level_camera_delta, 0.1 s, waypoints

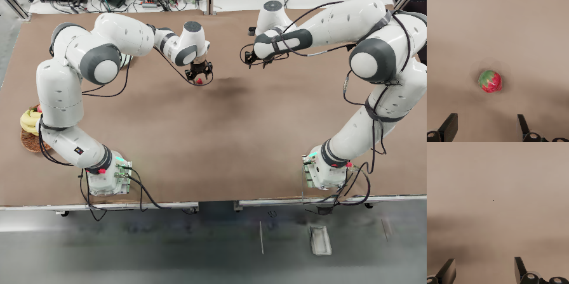R 222 989 775, 1 100 0, 100 -1 1, 64. L -68 1060 747, 2 100 0, 93 -2 36, 64. Camera 1131, 0 94 35, 100 0 0

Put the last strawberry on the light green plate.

R508495488500497501501 L499499499500500502501
